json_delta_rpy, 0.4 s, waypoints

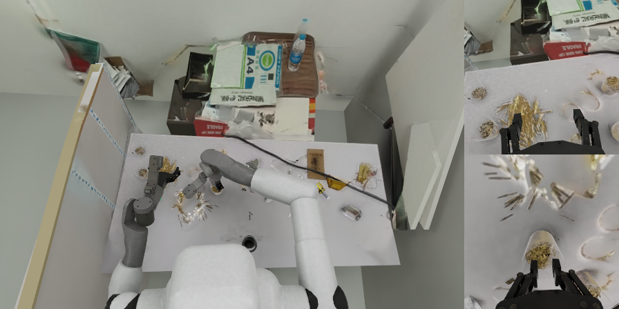R 430 30 75, 0 0 -100, 82 58 0, 20. L 469 215 198, 80 -14 -59, -16 -99 1, 72. Camera 74 -16 1253, 39 -2 -92, -4 -100 1

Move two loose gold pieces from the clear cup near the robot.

{"right": {"position": {"x": -2.1, "y": -2.8, "z": -8.4}, "rotation": {"roll": 0.2, "pitch": 0.2, "yaw": 1.4}, "grip": 0.26}}
